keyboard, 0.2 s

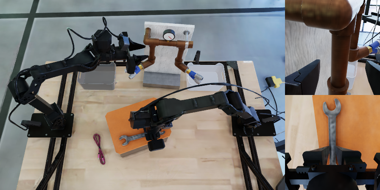R 12 878 233, -24 97 -7, -24 1 97, 17. L 4 712 541, 96 17 23, 23 0 -97, 49. Camera 1032, -1 90 43, 100 1 0

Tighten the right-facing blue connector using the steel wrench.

R> d8 r29 w13 i8 q12 j3 x17
